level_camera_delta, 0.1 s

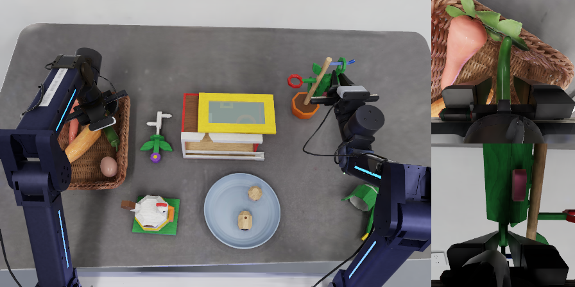R 342 686 526, -7 -1 100, -100 0 -7, 13. L -288 825 460, -2 100 6, 86 -2 51, 33. Camera 865, 4 90 43, 100 -4 0

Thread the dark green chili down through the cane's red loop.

R500500500500500500487 L500507499499500500494
